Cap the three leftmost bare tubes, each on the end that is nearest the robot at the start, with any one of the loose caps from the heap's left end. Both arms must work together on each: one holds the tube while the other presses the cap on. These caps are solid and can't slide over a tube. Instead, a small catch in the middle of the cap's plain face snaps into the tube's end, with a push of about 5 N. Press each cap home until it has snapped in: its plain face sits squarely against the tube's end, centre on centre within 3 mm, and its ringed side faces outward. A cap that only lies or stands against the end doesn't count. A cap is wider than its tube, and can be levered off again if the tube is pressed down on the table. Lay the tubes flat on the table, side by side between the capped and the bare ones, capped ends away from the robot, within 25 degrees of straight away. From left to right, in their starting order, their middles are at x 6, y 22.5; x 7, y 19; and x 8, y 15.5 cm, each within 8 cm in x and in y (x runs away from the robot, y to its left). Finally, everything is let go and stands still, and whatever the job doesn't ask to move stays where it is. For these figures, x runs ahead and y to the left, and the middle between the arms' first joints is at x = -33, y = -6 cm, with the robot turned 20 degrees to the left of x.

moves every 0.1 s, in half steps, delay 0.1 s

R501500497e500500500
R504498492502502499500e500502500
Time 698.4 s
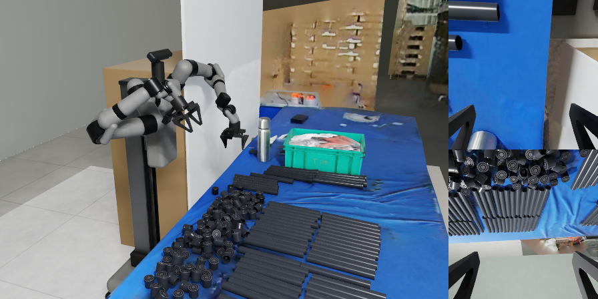C520 R476622634557580483534495594089e381623623 L515680732499600499406500533089e484593803

R505496479505506496500e502504499
R507492466507512495500e502508499
R510486456508514493500e504510499
R513486447510518492500e508512497
R514488436514522491500e508516497
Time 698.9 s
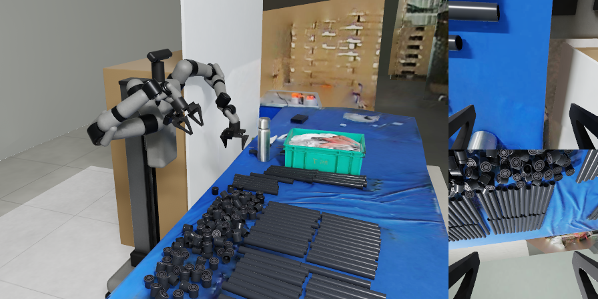C520 R477622625557580484543487589089e382625623 L515680732499600499406500533089e484593803

R513488428515524488500e508518497
R513490421517524488500e510520499
R512496419521524488500e514522497
R515502416526526489500e518524496
R517510416526526489500e522526496
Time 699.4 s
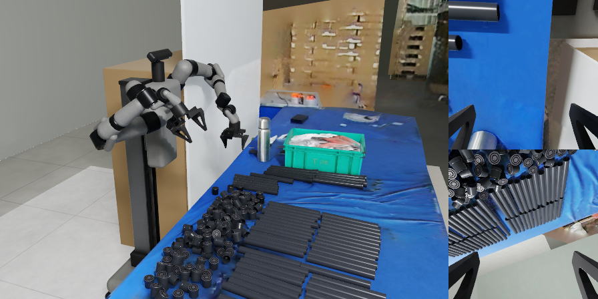C520 R480623605559579486560468574089e385630622 L515680732499600499406500533089e484593803

R520518419528526488500e526528495
R524528424530524489500e530530496
R529538431531522491500e537528496
R536548441532520493500e543528496
R547554454530518496500e547526496
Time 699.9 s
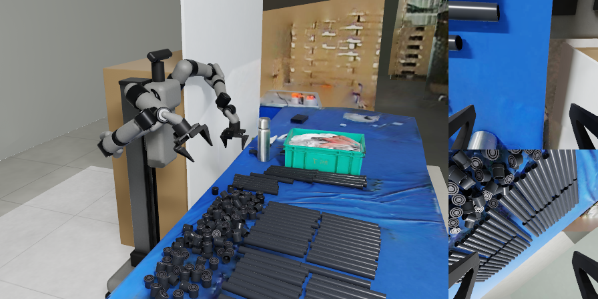C520 R486636587561579496571448548089e394637622 L515680732499600499406500533089e484593803

R556562467531514498500e554524496
R567566485532510500500e560522496
R577570503530506502500e565518498
R588568522527502505500e570514499
R595566541524498508500e574508499
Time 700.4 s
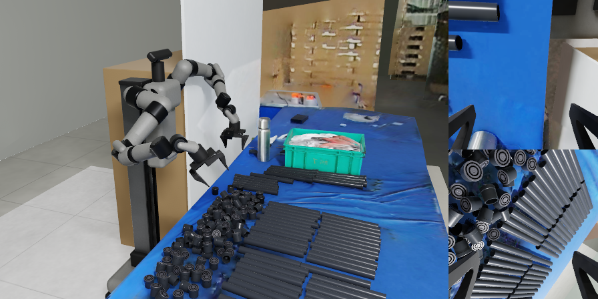C520 R503659586556582515578442526089e408643621 L515680732499600499406500533089e484593803

R599560559520494510500e577502503
R600556575517490511500e578498504
R599550588513486512500e580492506
R594542598509482514500e579486508
R588536605503480514500e578482511
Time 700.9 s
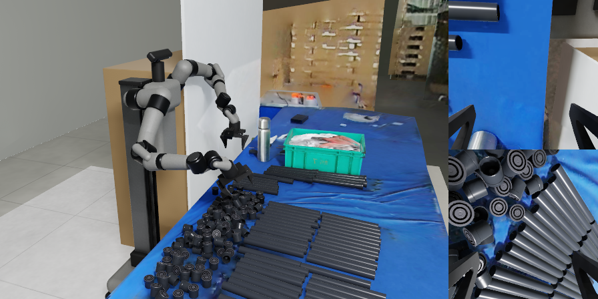C520 R525678607540586533583451527089e427643623 L515680732499600499406500533089e484593803

R578528608496480514500e575478514
R567524608493478515500e571474515
R557522603488476515500e570468518
R548518595485476512500e566466519
R541512587482478510500e560464519
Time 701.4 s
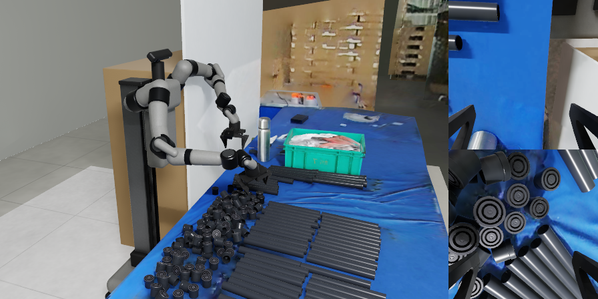C520 R539689636517593533582468547089e444637627 L515680732499600499406500533089e484593803

R532512574478478510500e554464521
R526510563475478509500e550464521
R520506552477480506500e543464521
R516504541476482504500e536466519
R514502529478486504500e531468517
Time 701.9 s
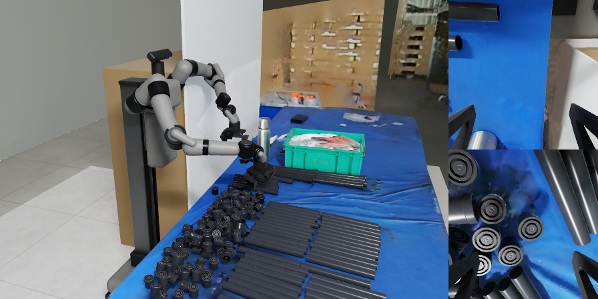C520 R542695652502599516573487567089e456630632 L515680732499600499406500533089e484593803

R512500521479488501500e527472516
R512498515481488500500e522476514
R510498509485490499500e519480512
R508496506489494500500e513484508
R508494499493498498500e508490506
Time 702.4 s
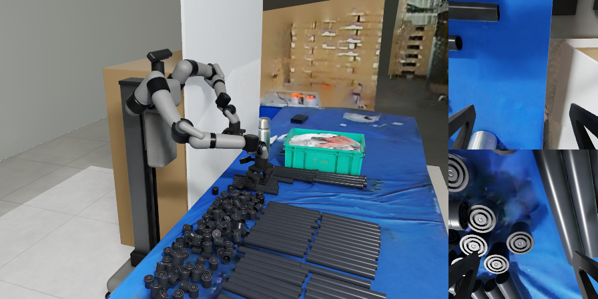C520 R543697657499600502566499575089e461625636 L515680732499600499406500533089e484593803

R507494495e505494502
R505496496
R505496496
R505494496
R504496499
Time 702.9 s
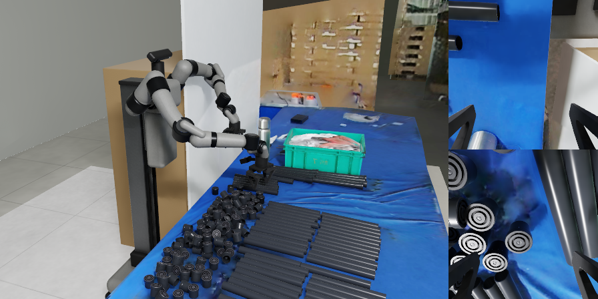C520 R544696657499600501566500575089e462624636 L515680732499600499406500533089e484593803

hold
hold
hold
hold
R499500496500500500465 L505502496500508500460
R498502494500498500465 L512502492500514500460
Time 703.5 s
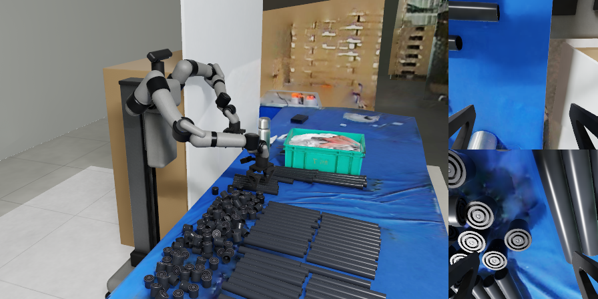C520 R544696657500600501566500575075e462624636 L515680732499600498406500535074e484593802

R497508492500498500480 L519504489502522499468
R497516491 L522506484502530499489
R495526491 L523508481500532500500e510488481
R494532496e505502507 L526508483500532500500e512488481
R494540502e508506512 L529504481499532498500
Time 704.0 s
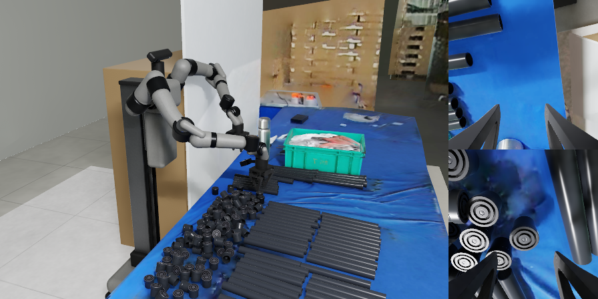C520 R544700654501600500566500575054e462624637 L520682728498600499418499557042e486592800

R494544502 L529502479501532497500
R500532506 L527504480502532499500
R497528510 L527504480499532498500
R498518505 L528506482499532498500
R496516501 L526510484502532499500
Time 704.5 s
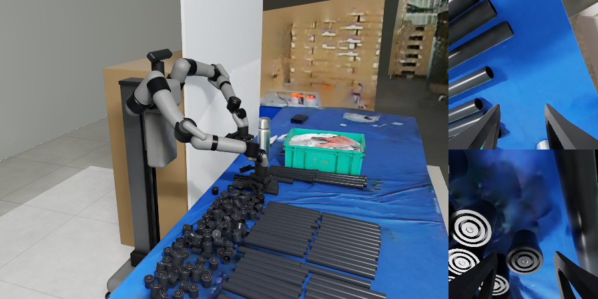C520 R544706655501600499565500576054e463626639 L526683723499600499438501579042e490594797

R494516500503502501463 L526510483502532499500
R491514499503502501463 L521510480500532500500
R491510499501502504477 L523512481500530500500
R496504501503502501487 L524512483502530499500
R496486501501502502487 L524512483502532499500
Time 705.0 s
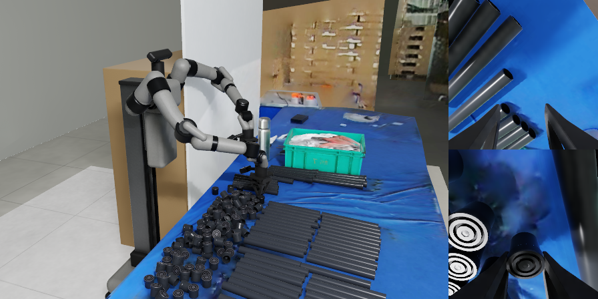C520 R544707655501600500565500576031e463626638 L533686719500600499463501593042e494597792

R496468501501500502487 L521512480502532499500
R490446501509498495490 L523514481502530499500
R487430500516500486490 L521516482501532502500
R487456488511502490490 L513510489500520500500
R471468489512502492490 L512508492502516499500
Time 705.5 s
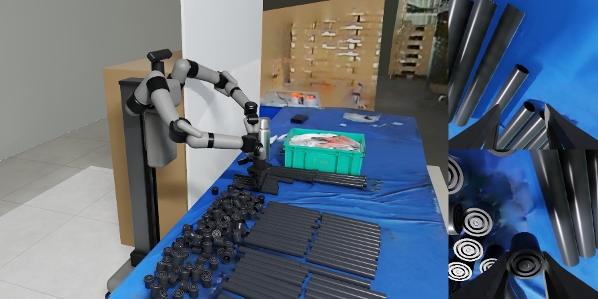C520 R542695655507599508565490575031e456623631 L538688714499600500488500599042e498602786

R458456508519498487490 L512510487500522500500
R458458506517498488490 L514510486500520500500
R450470496515502488490 L514512486500520500500
R438474509521500486490 L516514484500522500500
R439480509518500490490 L514512486498520501500
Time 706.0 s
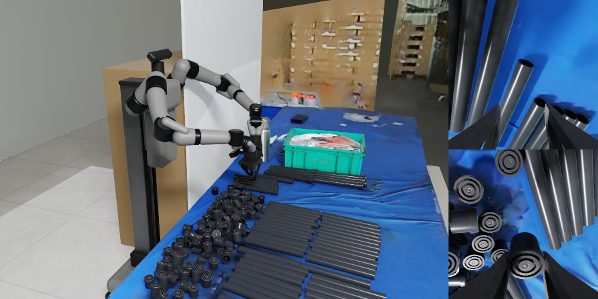C520 R533683659521595524560468573031e442617620 L542691712500600501506499600042e501605781

R439482502516502490490 L512512485498520501500
R433478513521500486490 L514514486499522498500
R436484512518500490490 L512512485499520498500
R436492504516502492490 L509514484498522501500
R432486511521500488490 L514516485498524501500
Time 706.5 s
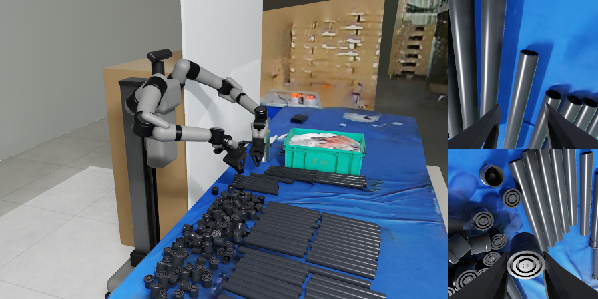C520 R519677662532587538555450567031e425610613 L545693709501600501526499597042e503609775

R436488512518498490490 L511516488498520501500
R442496503514500491490 L502512489499514503500
R448494508514500491490 L503508490501510502500
R450496507513500493490 L504506494500506500500
R461498503509502495490 L502506495498506501500
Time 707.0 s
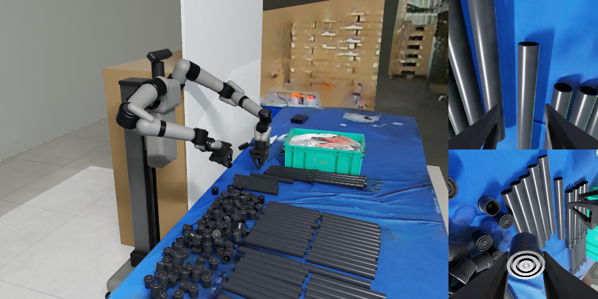C520 R506673665540576550548435559031e413602611 L547696707500600501537499593042e504612770

R470498504507500495490 L501506497
R474500505505500496490 L501504497
R477502506506500498490
R480502505
R484502503504500499490
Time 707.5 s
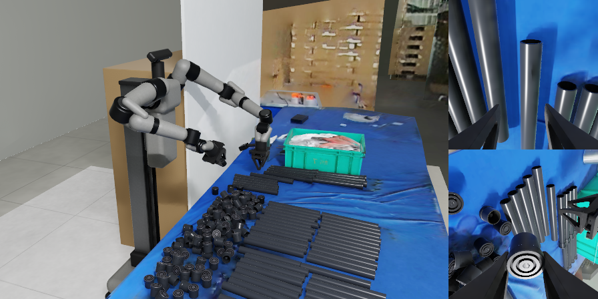C520 R501672666544572553546431556031e409597612 L547696707500600501539499592042e505612768

R485500505
R483502506504500499490
R483502506506500498490
R486504503
R492504503e504490505
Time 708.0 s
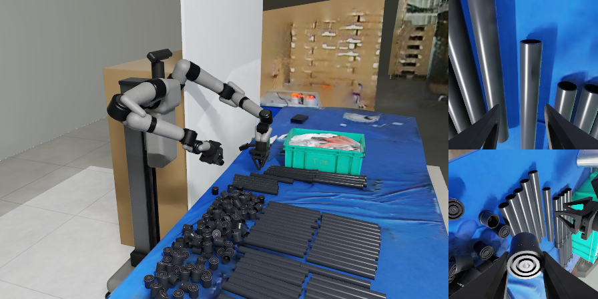C520 R498671666545570556544428554031e407595612 L547697707500600500539500592042e505612768

R497502503e506492504
R508494497
R511490496
R506498498
hold
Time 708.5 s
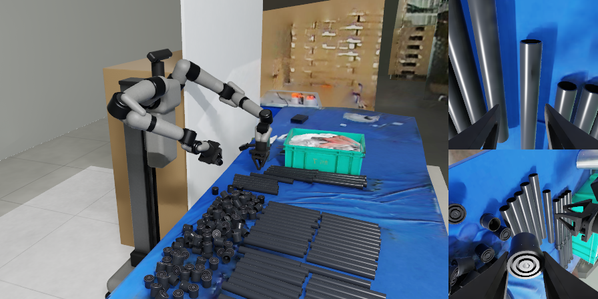C520 R498671667545570556544428554031e407594613 L547697707500600500539500592042e505613768

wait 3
L501528508
L502558516
L496562518
L493548509
L499532496
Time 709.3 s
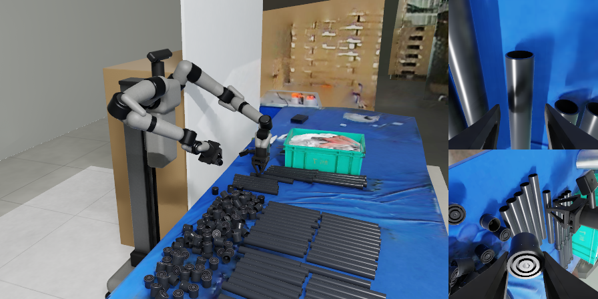C520 R498671667545570556544428554031e407594613 L547707710499600501539499592042e504618768

L502524493
L497526497
L496522501
L498514501
L498510501500500500467
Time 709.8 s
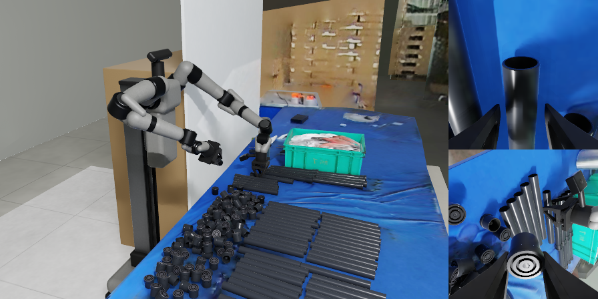C520 R498671667545570556544428554031e408594613 L548711709500600500539500592042e504621766

Re505490502 L496510501500500500467
Re505490502 L496504501500500500481
R508488497 L494504500500500500486
R508488497 L494504502502500499486
R496502501 L496504499502500499486
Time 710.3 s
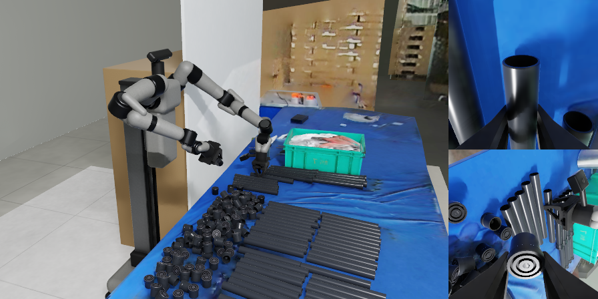C520 R498671666545570556544428554031e408593613 L548711709500600500540500592024e504621766

R497504503 L496488499
R498502501 L494472502
R501496502 L498454501501494502490
R501494504503500497490 L509438501503484501490
R503492508507500495490 L506436498504474505490
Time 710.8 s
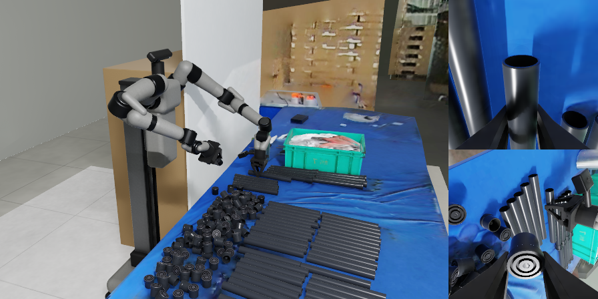C520 R498671667546569557544427553031e408593613 L546705709497600500534501594024e504617768

R501492508507500495490 L495440493505468509490
R501492510507500495490 L488448491504466511490
R504494511509500495490 L484452491504466511490
R505496513509498495490 L481454490504466511490
R505498513509498495490 L476458487502466512490
